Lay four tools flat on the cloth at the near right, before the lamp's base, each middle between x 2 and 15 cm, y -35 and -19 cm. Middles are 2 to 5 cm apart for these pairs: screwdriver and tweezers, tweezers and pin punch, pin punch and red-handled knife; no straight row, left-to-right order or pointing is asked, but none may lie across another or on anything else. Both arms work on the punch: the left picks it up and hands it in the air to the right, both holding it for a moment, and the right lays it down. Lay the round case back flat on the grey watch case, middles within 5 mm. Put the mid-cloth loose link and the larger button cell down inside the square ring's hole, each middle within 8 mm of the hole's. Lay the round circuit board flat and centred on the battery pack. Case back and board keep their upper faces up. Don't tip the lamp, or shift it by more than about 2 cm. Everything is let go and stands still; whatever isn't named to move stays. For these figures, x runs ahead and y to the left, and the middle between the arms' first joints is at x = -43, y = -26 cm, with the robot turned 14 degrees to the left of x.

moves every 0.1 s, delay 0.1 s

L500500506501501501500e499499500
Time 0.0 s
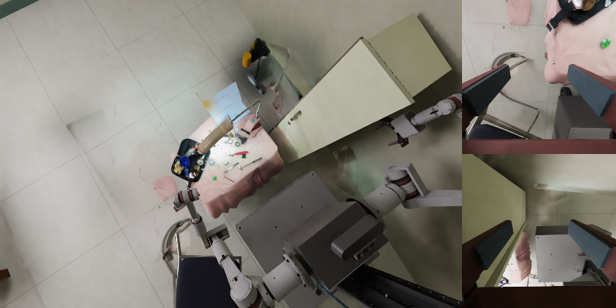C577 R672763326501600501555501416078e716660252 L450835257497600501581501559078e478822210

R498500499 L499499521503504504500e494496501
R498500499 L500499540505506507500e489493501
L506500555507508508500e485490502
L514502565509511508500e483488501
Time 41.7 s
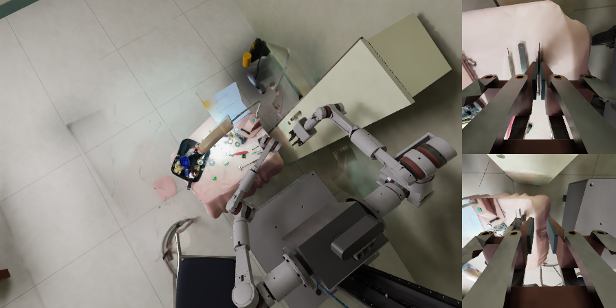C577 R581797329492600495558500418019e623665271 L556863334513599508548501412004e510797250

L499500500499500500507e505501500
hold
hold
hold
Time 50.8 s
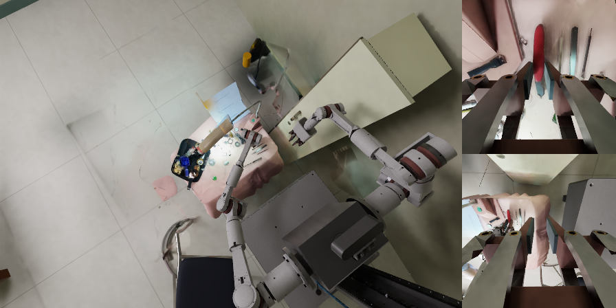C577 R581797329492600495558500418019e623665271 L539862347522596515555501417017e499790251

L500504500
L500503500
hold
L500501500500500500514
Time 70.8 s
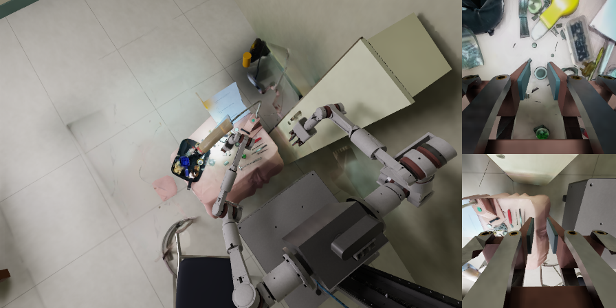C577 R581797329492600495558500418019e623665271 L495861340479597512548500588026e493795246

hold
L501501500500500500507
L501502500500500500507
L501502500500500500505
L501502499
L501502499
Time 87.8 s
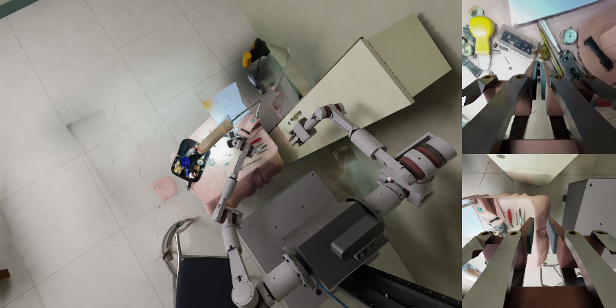C577 R581797329492600495558500418019e623665271 L506860352489593536595499531005e493805240

hold
hold
L500500500500500500514
L500500500500500500508
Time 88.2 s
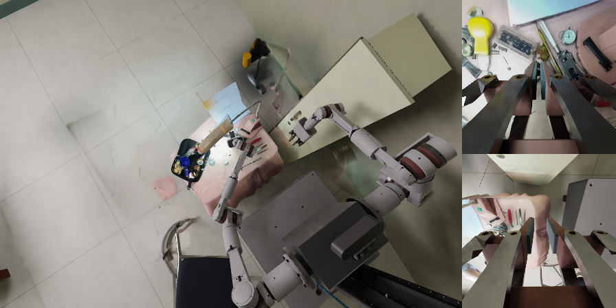C577 R581797329492600495558500418019e623665271 L506860352489593536595499531011e493805240

L500500500500500499505
hold
hold
hold
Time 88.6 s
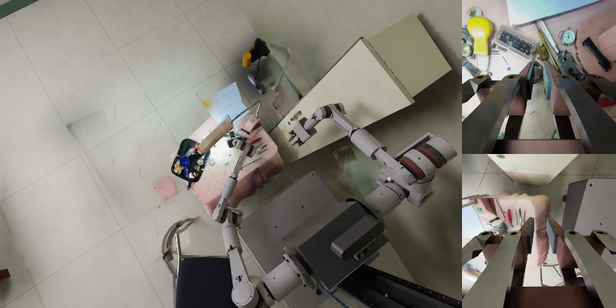C577 R581797329492600495558500418019e623665271 L506860352489593536595499531013e493805240

L500497500500500500511
L500495499500500500511
L501494499500500500508
L501493498
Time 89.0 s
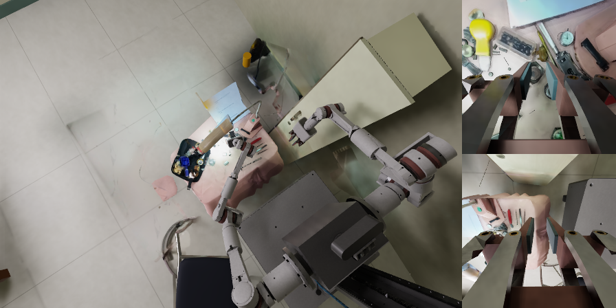C577 R581797329492600495558500418019e623665271 L506859352489592536595499531023e493805240

L501496499
hold
hold
hold
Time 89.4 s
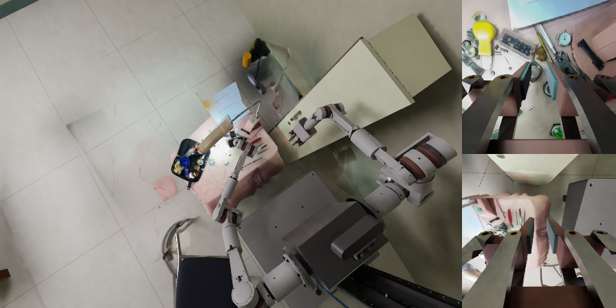C577 R581797329492600495558500418019e623665271 L507858352489592537595499531023e493806239

L494499498504495503511
L488498496508490506511
L488499494509489507508
L488500493509489507500
L494500496505495504500
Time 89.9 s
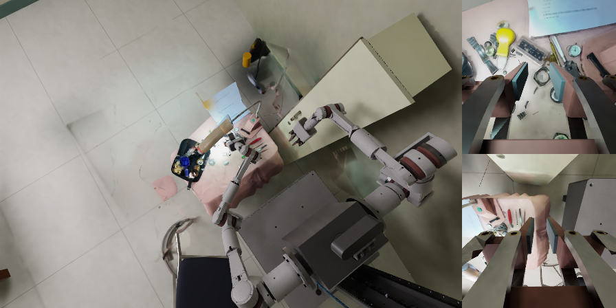C577 R581797329492600495558500418019e623665271 L501856350472584546588503547033e494812234

L494501495505494504500e511516490
L489499495508490506500e516521487
L496502496505494503500
L495501496505495504500
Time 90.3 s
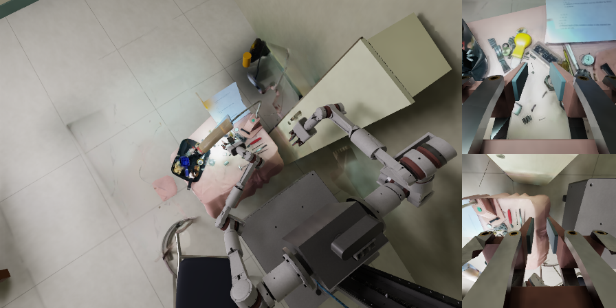C577 R581797329492600495558500418019e623665271 L497856348463579549583505556033e497817230

L492499495507492505500
L493499496506493504500e514512492
L494500496505494504500e516512492
L495501496505494504500
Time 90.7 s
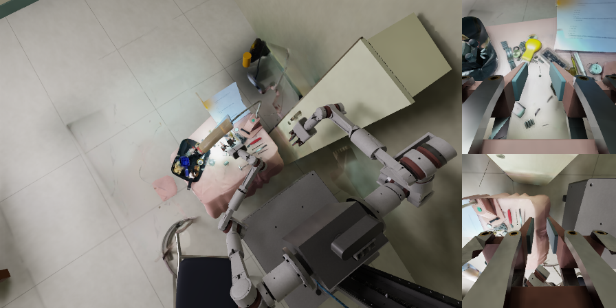C577 R581797329492600495558500418019e623665271 L493854347451570552576504565033e500821227

L494500497504494504500
L495500497504495503500
L496500498504496503500e513508494
L495500497503496503500e515508494
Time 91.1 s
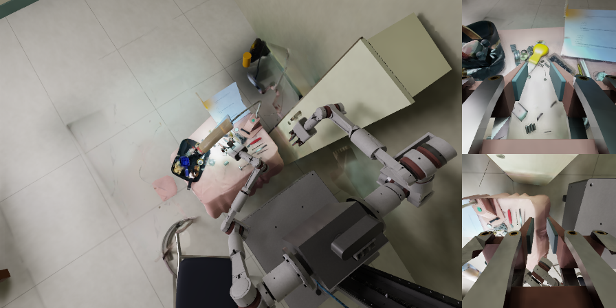C577 R581797329492600495558500418019e623665271 L490853345442563552569504572033e504824225

L497501497503496502500
L497500498503497502500
L497500498502497502500
L497500498502497502500
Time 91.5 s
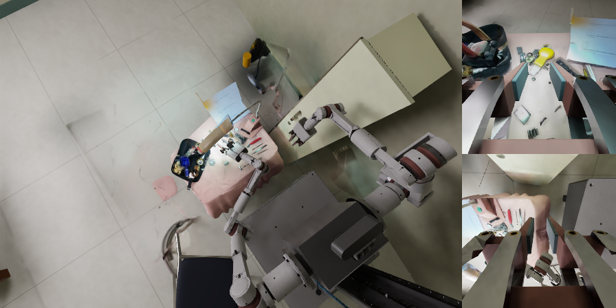C577 R581797329492600495558500418019e623665271 L489853345438559551566503575033e507826224

L498500499502498501500e509504497
L498500499502498501500e510505497
L498501499502498501500
L498501499501498501500
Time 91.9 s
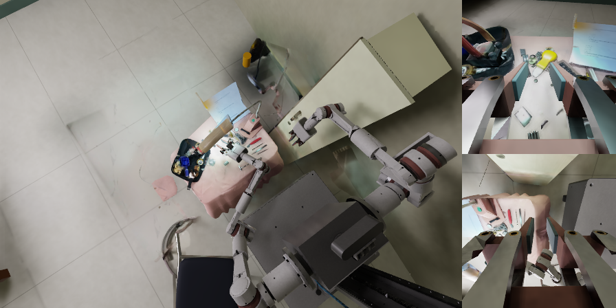C577 R581797329492600495558500418019e623665271 L488853344435556551563502578033e509827223

L498500499501498501500
L498499499502498501500
L498500499502498501500
L498500499501498501500
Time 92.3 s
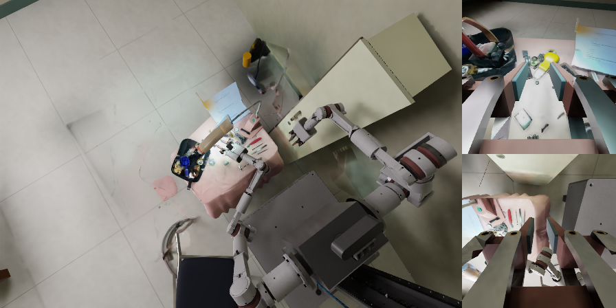C577 R581797329492600495558500418019e623665271 L487853344432554550560501580033e511827223

L498500499501498501500e508503498
L498500499502498502500e508503497
L499501498
L498500499501499501500
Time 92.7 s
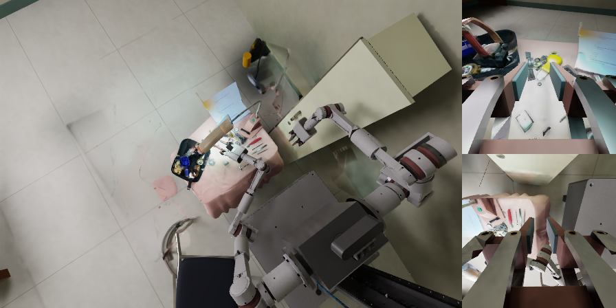C577 R581797329492600495558500418019e623665271 L486853343430552549558501581033e512828223

L498500499502498501500
hold
hold
hold
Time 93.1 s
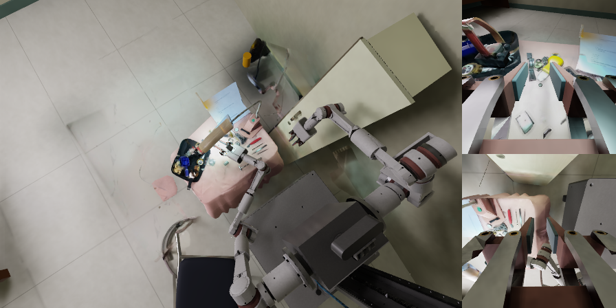C577 R581797329492600495558500418019e623665271 L485853343429550549557500582033e513829221

hold
L497505500e502502497
L493516498e506507491
L492519496e507508489
L496511497e503504494
L500503499
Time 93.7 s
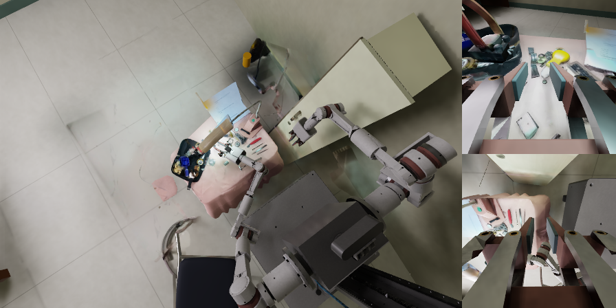C577 R581797329492600495558500418019e623665271 L483859341429551549557500582033e514830220

hold
hold
hold
L500501500500500501485
L501501501500500501485
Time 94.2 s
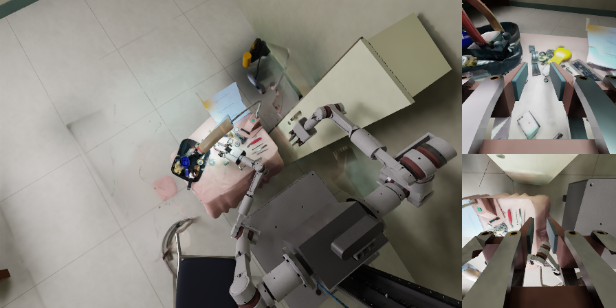C577 R581797329492600495558500418019e623665271 L483859342429550549557500582024e515830219

L501501501500500500490
L501502501
L502502501
L502502501
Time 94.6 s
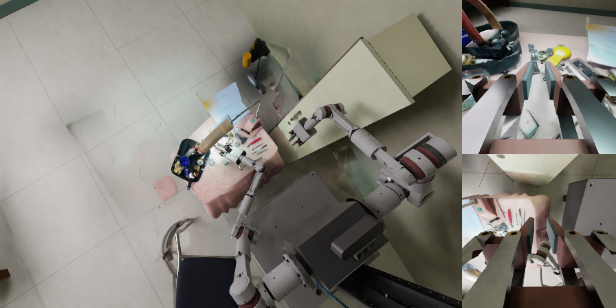C577 R581797329492600495558500418019e623665271 L484860342429550549556500583018e515830220

L501502501
L501501501
L502501501
L502502501
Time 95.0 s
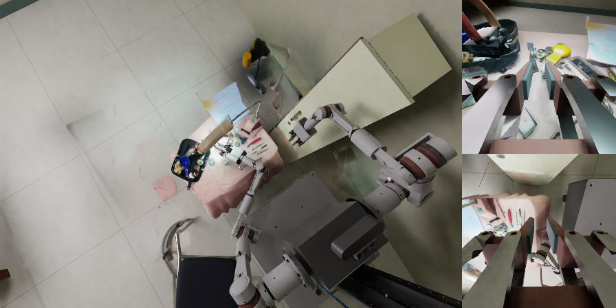C577 R581797329492600495558500418019e623665271 L484861342429550549556500583018e515830220

Le495499501
L501501500e495499501
L501501501
L501502501
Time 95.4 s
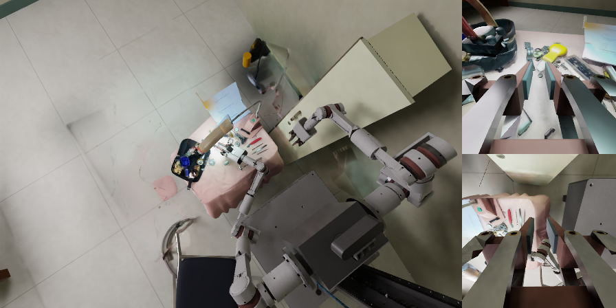C577 R581797329492600495558500418019e623665271 L485861343429550549557500582018e515830221

L501502501
L501501501
L501501501
L502502501
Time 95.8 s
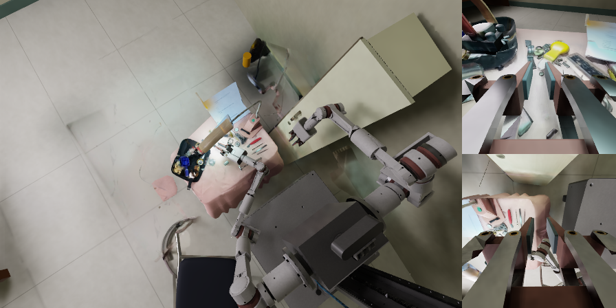C577 R581797329492600495558500418019e623665271 L486862343429550549557500583018e515830221

L502502501
L502502501
L501502501
L501502501
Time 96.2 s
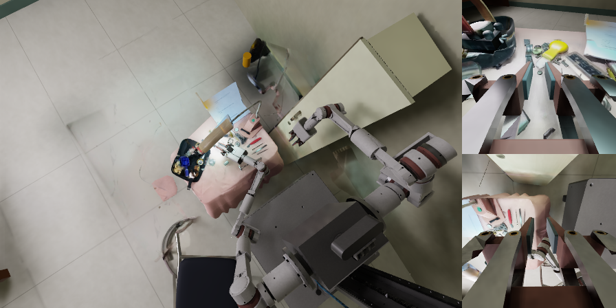C577 R581797329492600495558500418019e623665271 L486862343428550549557500582018e516829221

L501502500
L500502500
L500502500
L500502500
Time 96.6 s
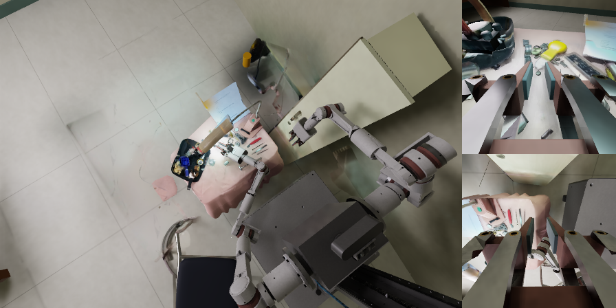C577 R581797329492600495558500418019e623665271 L486862344428550549557500582018e516829221

L500503500
L500502500
L500502500
L500503500
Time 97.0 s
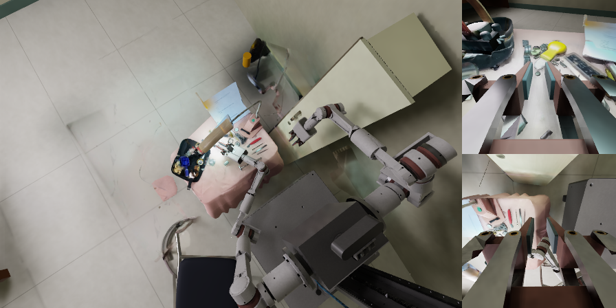C577 R581797329492600495558500418019e623665271 L486862344428549549557500582018e516829222

L500500500
L500500500
hold
hold
hold
L500502500
L500502500
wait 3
L501501500500500500489
L501501500500500500489
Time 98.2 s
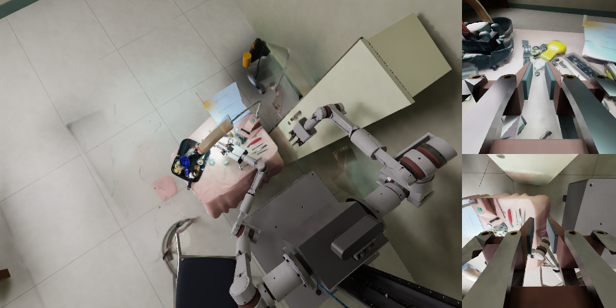C577 R581797329492600495558500418019e623665271 L486862344428549549557500582015e516829222

L500501500500500500493
hold
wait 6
L500496500
L501490500
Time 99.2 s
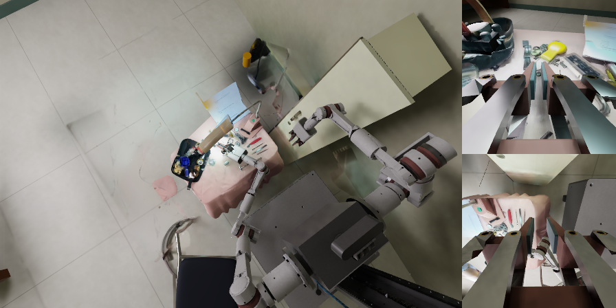C577 R581797329492600495558500418019e623665271 L486862344428550549557500582007e516829222

L506487502500502500500
L511486504500503500500
L512493505500503500500
L512499505500503500500
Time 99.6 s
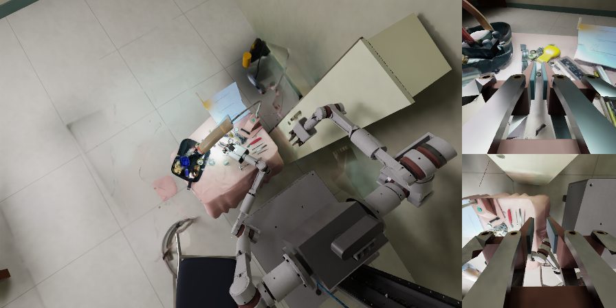C577 R581797329492600495558500418019e623665271 L489858345430550551559500581007e516829222

L512500504500503500500
L512500504500503500500
L506501502
L506501503
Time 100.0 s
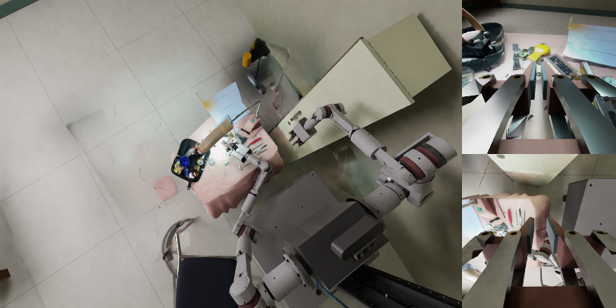C577 R581797329492600495558500418019e623665271 L494858347432550554562500578007e518829223

L509500503
L508499503
L507501503
L507500503
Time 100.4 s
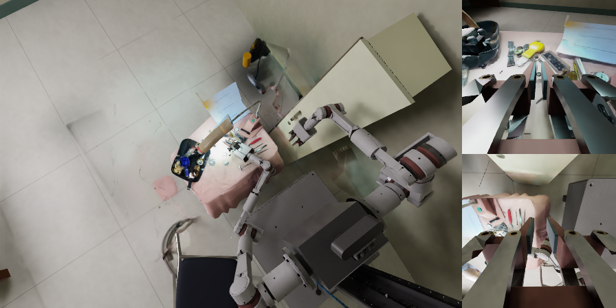C577 R581797329492600495558500418019e623665271 L497859348433550554563500578007e519828223

L507500503
L505500502
L504500501
L505500502
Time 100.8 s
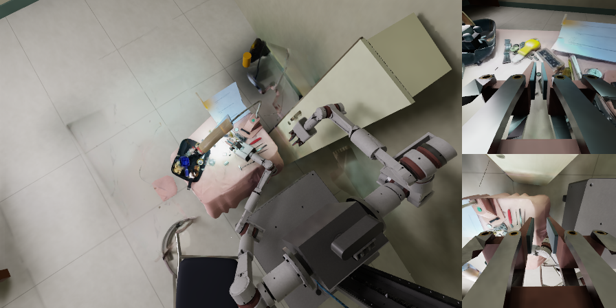C577 R581797329492600495558500418019e623665271 L500859349433551554563500578007e521827225

L505500502
L504500501
L504500501
L503500501
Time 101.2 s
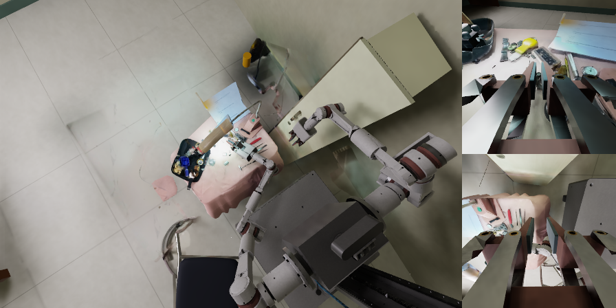C577 R581797329492600495558500418019e623665271 L501859349433551554563500578007e522827225

L503500502
L503500501
L503501501
L502500501
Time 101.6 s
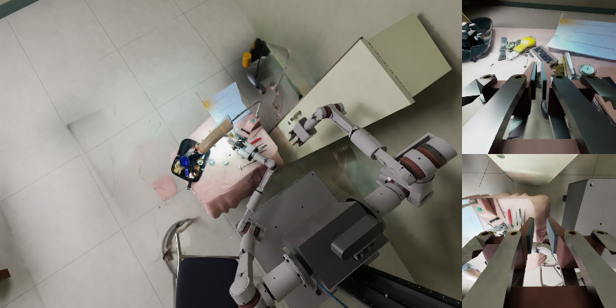C577 R581797329492600495558500418019e623665271 L503860350433551554563500578006e523826226

L502500501
L503500501
L503500501
L502500501
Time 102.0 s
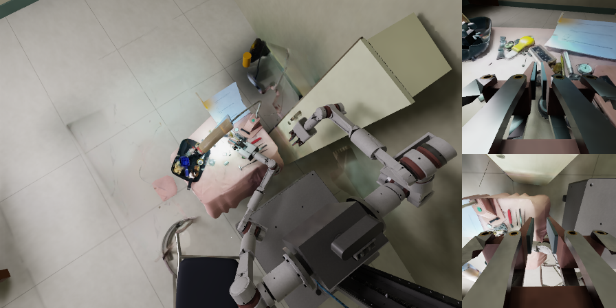C577 R581797329492600495558500418019e623665271 L504860350433551554563500578006e524826226

L502500501
L502500501
hold
L502500500
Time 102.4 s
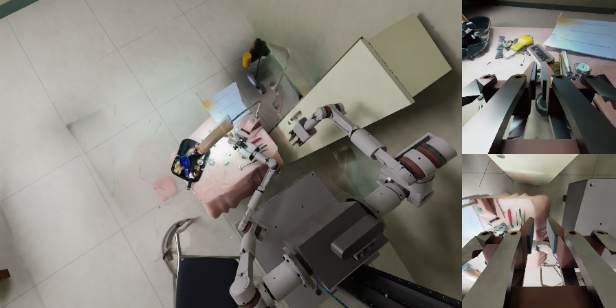C577 R581797329492600495558500418019e623665271 L504860350433551554563500578006e524826227

L502500501
L502500501
Le505501499
hold
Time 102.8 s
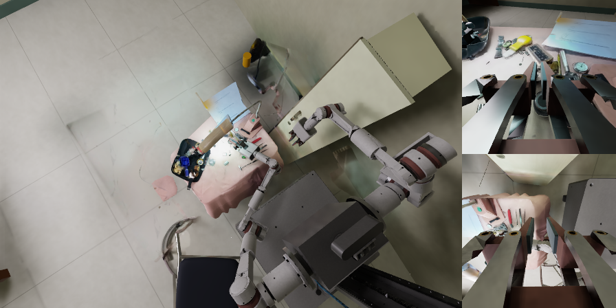C577 R581797329492600495558500418019e623665271 L505858351432550554562500578006e525826227

hold
hold
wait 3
L500495500
L500490500
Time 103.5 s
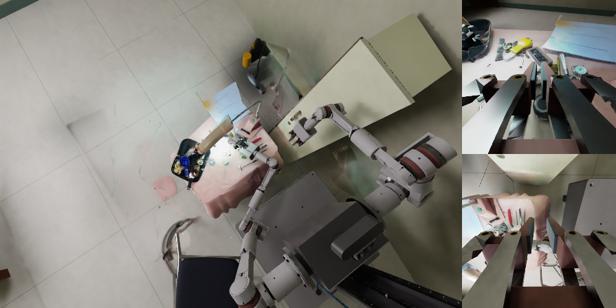C577 R581797329492600495558500418019e623665271 L505858351432550554563500578006e525826227

L497491498501500500530
L494493495501500500530
L495497496500500500521
L497499498500500500505
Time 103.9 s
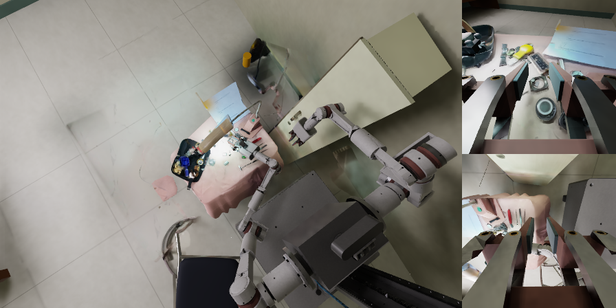C577 R581797329492600495558500418019e623665271 L504854350433549555563499578035e524826226

L498499498
L498500498
L498500498
L498499498
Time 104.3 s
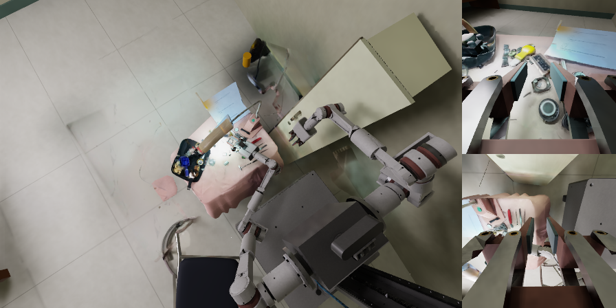C577 R581797329492600495558500418019e623665271 L503854349433549555563499578035e524827225

L498499498
L498500499
L498500499
L499499498
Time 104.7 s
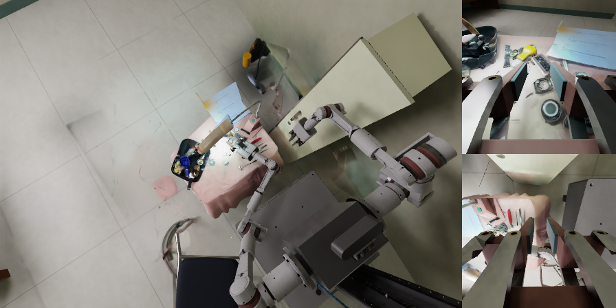C577 R581797329492600495558500418019e623665271 L502854349433549555563499578035e523827225

hold
hold
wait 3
L498501500498500500500e498499501
L494505499495501498500e493498502
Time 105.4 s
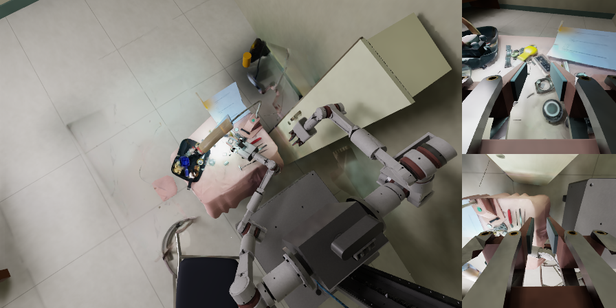C577 R581797329492600495558500418019e623665271 L502855348433551554563500578035e522827225

L491507500493504495500e486498502
L489508500491506493500e480497503
L489506500489508492500e476494504
L492503501489511491500e473492505
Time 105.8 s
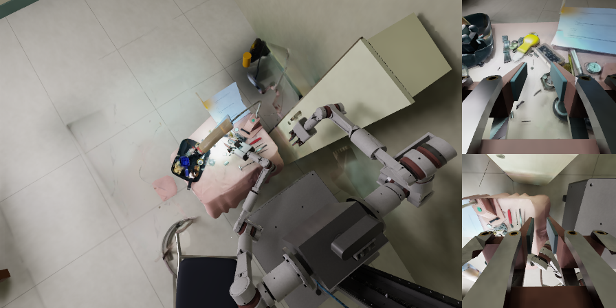C577 R581797329492600495558500418019e623665271 L499859347444565551570505571035e515826226

L497498501490513490500e472492504
L500493501491514491500e473490505
L503489502494514492500e475490504
L505488502496513493500e478491503
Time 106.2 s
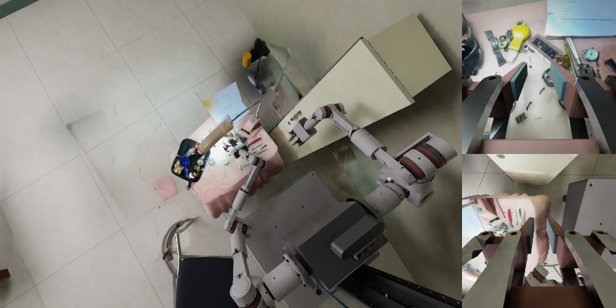C577 R581797329492600495558500418019e623665271 L500857348468580551586502551035e504822227

L505489501497510495500e484492503
L503492501499505497500e491495502
L501496501e497498501
hold
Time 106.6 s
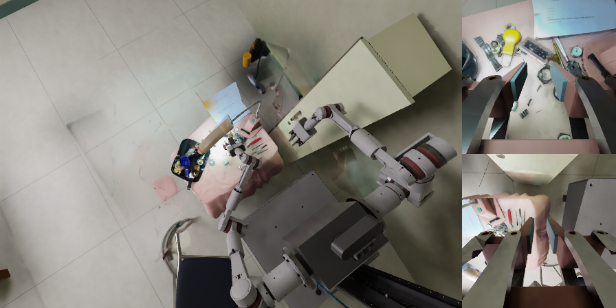C577 R581797329492600495558500418019e623665271 L501855348475582552589499545035e499820228

hold
hold
hold
L500501500500501500486
L500502500500501500486
